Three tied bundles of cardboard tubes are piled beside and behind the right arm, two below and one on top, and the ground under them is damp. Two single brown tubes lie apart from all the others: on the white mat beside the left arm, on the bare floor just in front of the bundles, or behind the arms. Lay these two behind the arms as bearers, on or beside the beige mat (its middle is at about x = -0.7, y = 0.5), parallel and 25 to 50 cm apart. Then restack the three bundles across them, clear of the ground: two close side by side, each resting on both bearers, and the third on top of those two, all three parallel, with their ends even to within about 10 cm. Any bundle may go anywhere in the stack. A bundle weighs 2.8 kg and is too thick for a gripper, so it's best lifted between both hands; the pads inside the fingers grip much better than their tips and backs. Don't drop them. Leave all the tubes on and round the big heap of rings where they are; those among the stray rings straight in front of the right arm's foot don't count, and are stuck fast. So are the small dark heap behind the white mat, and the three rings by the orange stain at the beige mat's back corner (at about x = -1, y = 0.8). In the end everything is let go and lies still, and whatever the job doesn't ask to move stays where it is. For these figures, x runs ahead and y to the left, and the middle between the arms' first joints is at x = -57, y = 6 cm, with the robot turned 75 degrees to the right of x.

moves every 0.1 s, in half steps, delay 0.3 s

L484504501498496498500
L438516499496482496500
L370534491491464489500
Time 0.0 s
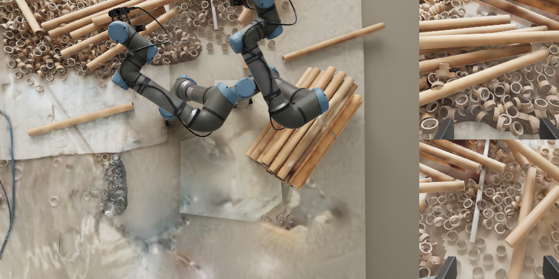C589 R545800420487587548597502523088 L410807387491589545597498523088

L304554473487444485500
L254578444486430481500
L221604407484418479500
L316574428489446485500
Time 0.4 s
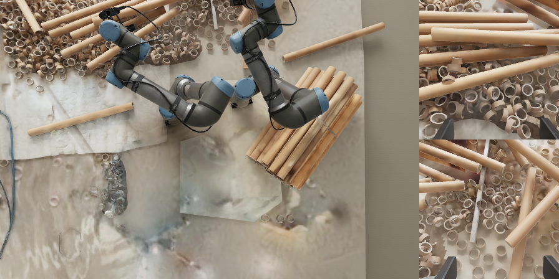C589 R545800420487587548597502523088 L395811386489591540593495537088

L314590399489442485500
L294618353487430483500
L319606368489438483500
L343614348489438483500
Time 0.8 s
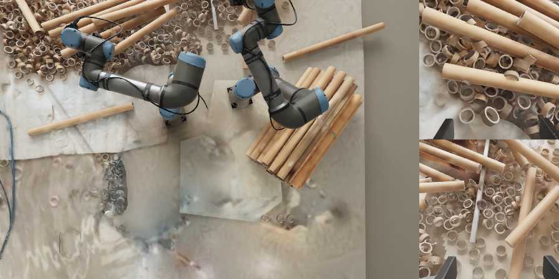C589 R545800420487587548597502523088 L353827373486595526568490573088

L348634312487432483500
L370622332489442485500
L404616335491448485500
L419624322491446485500
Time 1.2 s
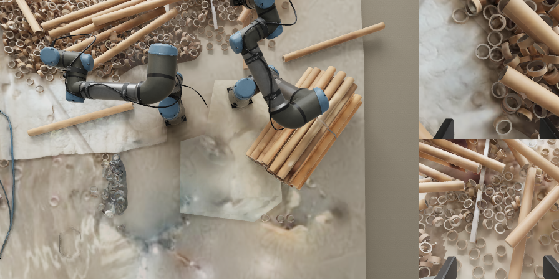C589 R545800420487587548597502523088 L321847347488598513532491594088

L431610343493452487500
L459590372495462490500
L471578391495468492500
L476580389495468492500
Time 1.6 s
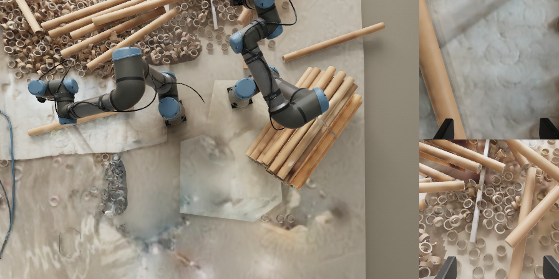C589 R545800420487587548597502523088 L301871313495600504495496600088

L490534453498488498500
L497506488
hold
hold
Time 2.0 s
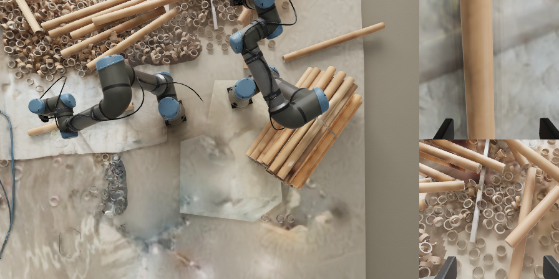C589 R545800420487587548597502523088 L296885294500600500476500597088

hold
L501510494
L501522488
L503530484
L503524490
L505522490500498500500
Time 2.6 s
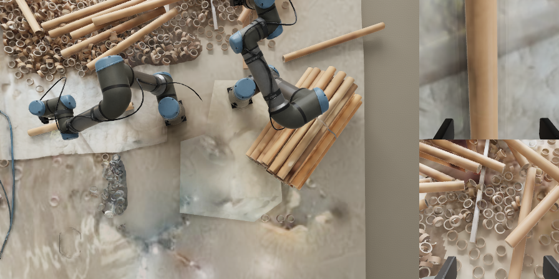C589 R545800420487587548597502523088 L296886293500600500475500597088

L505526488
L505532484
L503522490
L502524496
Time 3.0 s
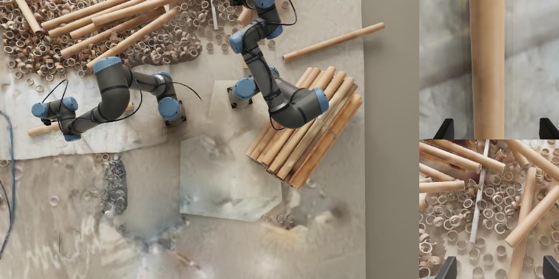C589 R545800420487587548597502523088 L297890291500600500475499597088

L502528500
L502536500
L500534500
L500534500
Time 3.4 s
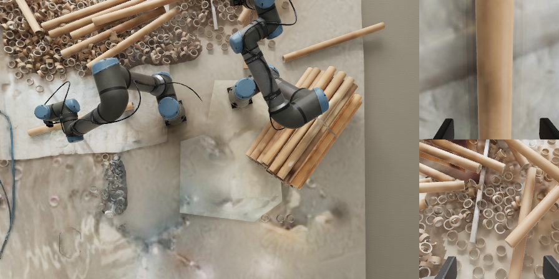C589 R545800420487587548597502523088 L297895289499600500474499597088

L500534500
L502532500
L502528500
L502520500
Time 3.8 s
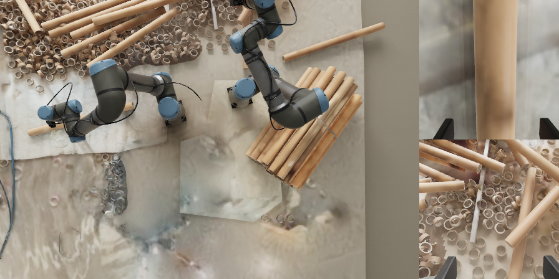C589 R545800420487587548597502523088 L297900289499600500474499597088

L502514500
L502508500500500498460
L502506500500500498460
L500502500500500498460
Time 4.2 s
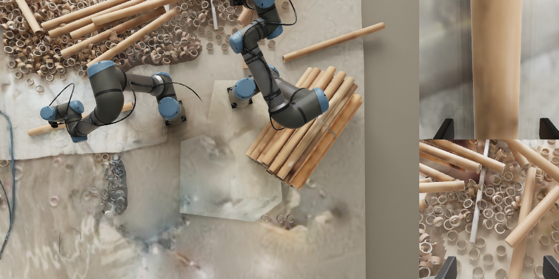C589 R545800420487587548597502523088 L297905289500600500474499597088

L500500500500500500460
L500500500500500500460
L500502500500500500460
L500502500500500500460
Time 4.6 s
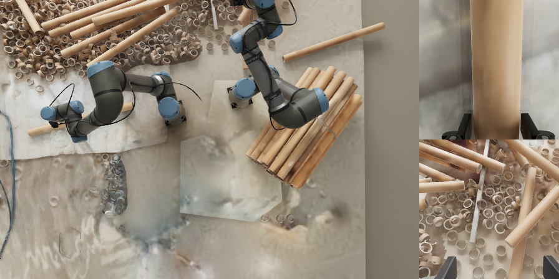C589 R545800420487587548597502523088 L297905289500600501474500597051

L500502500500500500460
L500502500500500500460
hold
hold
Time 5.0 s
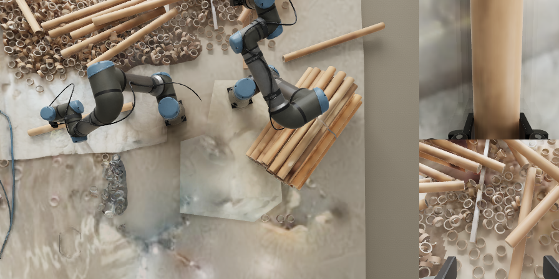C589 R545800420487587548597502523088 L297905289500600501474500597046

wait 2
L500494500
L500486500
L502470500
L498456500
L498430500
L496412500
L498432500
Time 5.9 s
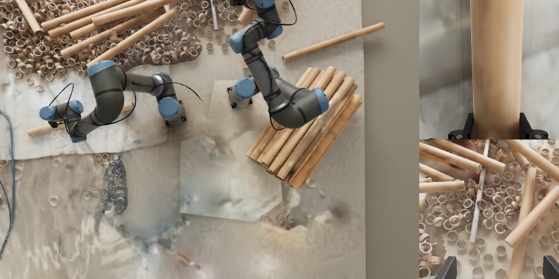C589 R545800420487587548597502523088 L298903289501600501474500597046

L498470500
hold
hold
hold
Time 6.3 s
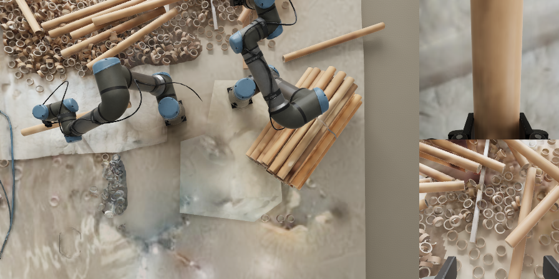C589 R545800420487587548597502523088 L297891289500600501474500597046

L504492482498496500490
L516476435498484500490
L538454369500466500490
L567432311500450500490
L600418276500440500490
L633410265500432500490
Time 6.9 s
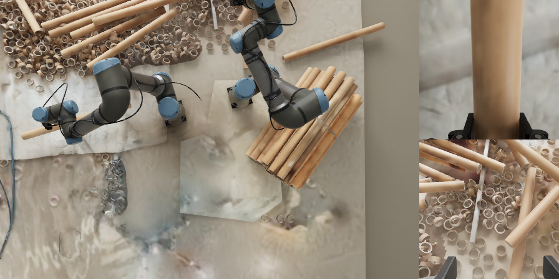C589 R545800420487587548597502523088 L299888282500600500469500595046

L663410271500428500490
L678414297500428500490
L682422329500434500490
L668432368500442500490
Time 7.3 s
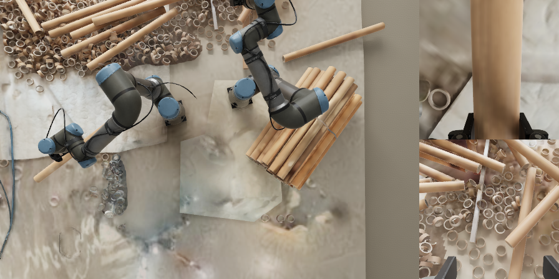C589 R545800420487587548597502523088 L318874242500600500435500576046

L636448410500456500490
L587468449500472500490
L538486479500488500490
L510498497
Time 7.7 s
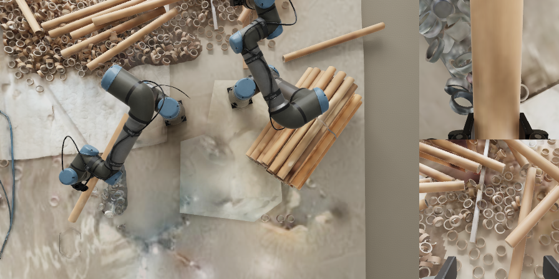C589 R545800420487587548597502523088 L350860212500600500410500544046

hold
hold
hold
L510504479500494500490
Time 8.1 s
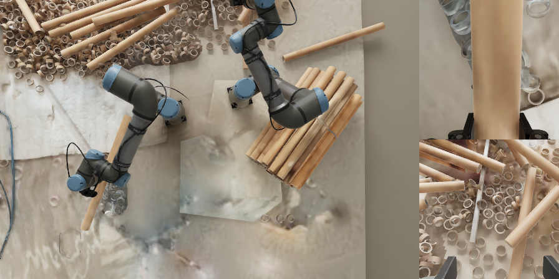C589 R545800420487587548597502523088 L358857207500600500407500536046

L541524425500478500490
L591552353500454500490
L650582296500434500490
L709602273500420500490
L647570354500448500490
L672576369500446500490
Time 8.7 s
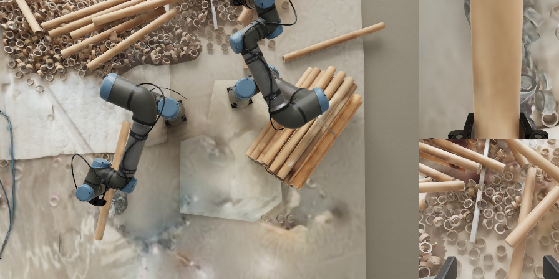C589 R545800420487587548597502523088 L368863191500600500402500518046

L708588374500440500490
L688576390500446500490
L669568425500454500490
L654562443500460500490
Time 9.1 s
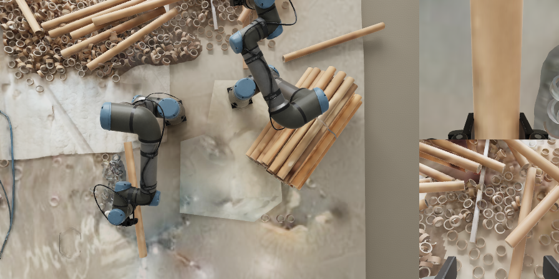C589 R545800420487587548597502523088 L401878161500600500402500480046

L659564446500460500490
L570528480500484500490
L517506493
hold
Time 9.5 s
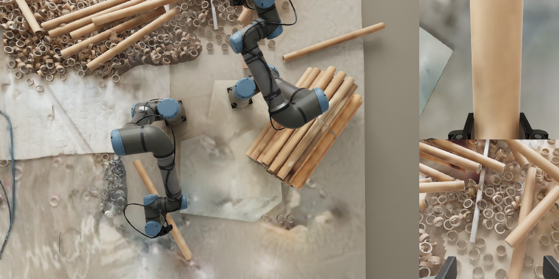C589 R545800420487587548597502523088 L434892145500600500414500450046

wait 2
L500508500
L500516500
L500522500
L500522502
L500520502
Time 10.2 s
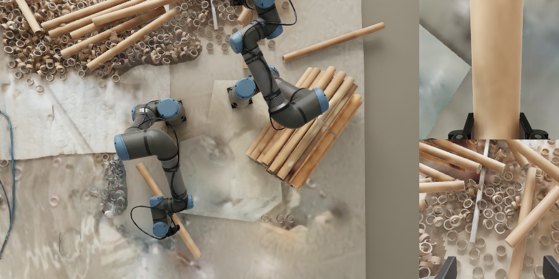C589 R545800420487587548597502523088 L440895144500600500416500446046

L500518502
L500514502
L500512502
L500512502
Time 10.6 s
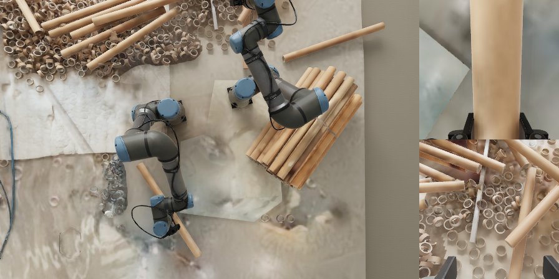C589 R545800420487587548597502523088 L440898143500600500416500446046

L500514502
L500512502
L500510502
L500510502
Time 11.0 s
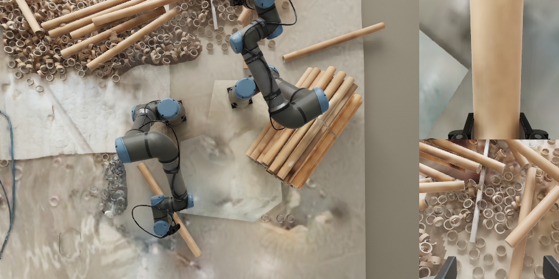C589 R545800420487587548597502523088 L440900143500600500416500446046

L500510502
L500510502
L500508502
L500508502
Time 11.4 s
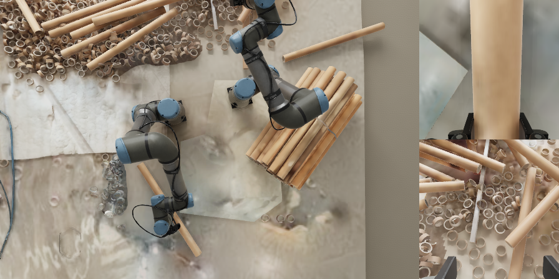C589 R545800420487587548597502523088 L440901143500600500416500446046

L500508502
L500508502
L500508502
L500508502
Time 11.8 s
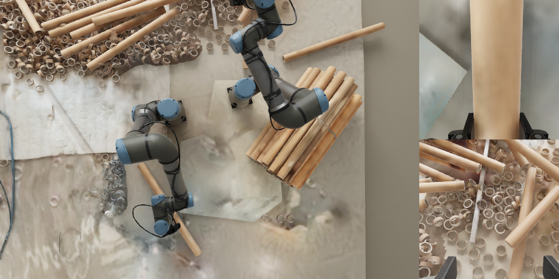C589 R545800420487587548597502523088 L440902143500600500416500446046

L500508502
L500508502
L500508502
L500506502
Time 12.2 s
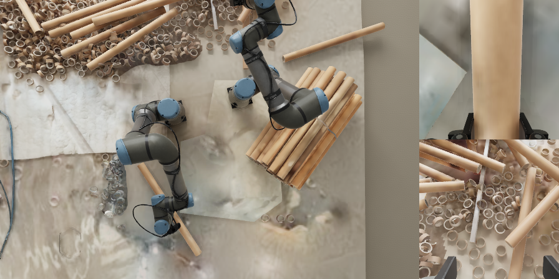C589 R545800420487587548597502523088 L440903143500600500416500446046

L500504502
L500504502
L500504502
hold
